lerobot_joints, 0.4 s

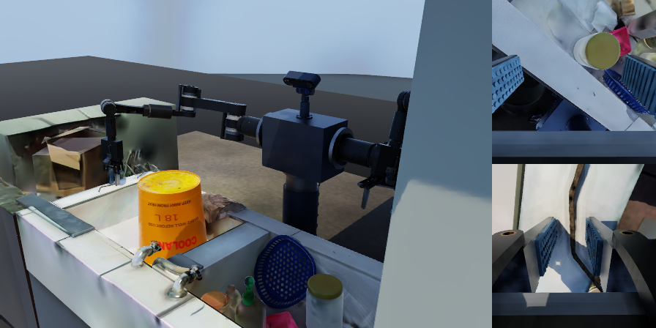R joints 11 26 -40 85 98 -40, 519 -740 21, 3 -2 -100, 28 -96 3, 28. L joints -53 -4 -110 77 -125 118, 347 494 210, 27 -2 -96, 63 -75 20, 84. Torso joints 54. Base. Camera 1538 1024 818, -70 -63 -34, -67 74 0
{"right_j1.pos": 10.8, "right_j2.pos": 26.4, "right_j3.pos": -39.8, "right_j4.pos": 85.2, "right_j5.pos": 97.6, "right_j6.pos": -40.4, "right_grip.pos": 33, "left_j1.pos": -53.1, "left_j2.pos": -3.7, "left_j3.pos": -109.6, "left_j4.pos": 76.8, "left_j5.pos": -125.1, "left_j6.pos": 117.8, "left_grip.pos": 100, "t1.pos": 54.0, "forward.pos": 0.0, "left.pos": 0.0, "turn_left.pos": 0.0}

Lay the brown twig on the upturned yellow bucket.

{"right_j1.pos": 10.2, "right_j2.pos": 26.2, "right_j3.pos": -40.1, "right_j4.pos": 85.4, "right_j5.pos": 97.4, "right_j6.pos": -40.4, "right_grip.pos": 34, "left_j1.pos": -53.1, "left_j2.pos": -3.7, "left_j3.pos": -109.6, "left_j4.pos": 76.8, "left_j5.pos": -125.1, "left_j6.pos": 117.8, "left_grip.pos": 100, "t1.pos": 54.0, "forward.pos": 0.0, "left.pos": 0.0, "turn_left.pos": 0.0}
